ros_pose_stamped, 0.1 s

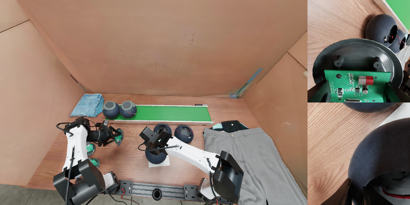R 216 55 135, 29 24 -93, -52 -77 -37, 13. L 227 253 204, 32 -66 -68, 31 -61 73, 56. Camera -46 13 850, 64 5 -76, 6 -100 -1
right_pose: {position: {x: 0.2158, y: 0.0548, z: 0.1352}, orientation: {x: -0.935, y: 0.297, z: -0.104, w: 0.163}}
right_gripper: {position: 0.0131}
left_pose: {position: {x: 0.2273, y: 0.2529, z: 0.2042}, orientation: {x: 0.893, y: 0.211, z: 0.087, w: 0.389}}
left_gripper: {position: 0.0556}

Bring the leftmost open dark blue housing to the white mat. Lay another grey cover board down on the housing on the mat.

right_pose: {position: {x: 0.2087, y: 0.0322, z: 0.1199}, orientation: {x: -0.913, y: 0.351, z: -0.135, w: 0.160}}
right_gripper: {position: 0.0000}
left_pose: {position: {x: 0.2357, y: 0.2110, z: 0.2166}, orientation: {x: 0.850, y: 0.218, z: 0.091, w: 0.472}}
left_gripper: {position: 0.0448}
